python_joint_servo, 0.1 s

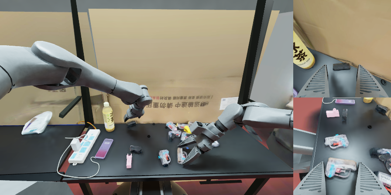R joints -21 -76 -87 -107 33 -14 51, 189 -169 24, 4 57 -82, 100 -6 0, 99. L joints -14 19 127 -89 -159 -18 61, 425 129 80, 54 24 -81, 42 -91 0, 92. Base. Camera -243 26 589, 89 0 -46, 1 -100 1
right.servo_j([-0.373, -1.331, -1.523, -1.860, 0.584, -0.251, 0.895])
right.gripper.move(0.099)
left.servo_j([-0.250, 0.339, 2.221, -1.546, -2.769, -0.309, 1.057])
left.gripper.move(0.092)
base.move(0.000, 0.000, 0.000)

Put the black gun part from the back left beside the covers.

right.servo_j([-0.371, -1.330, -1.523, -1.863, 0.582, -0.258, 0.895])
right.gripper.move(0.100)
left.servo_j([-0.251, 0.339, 2.222, -1.545, -2.772, -0.309, 1.055])
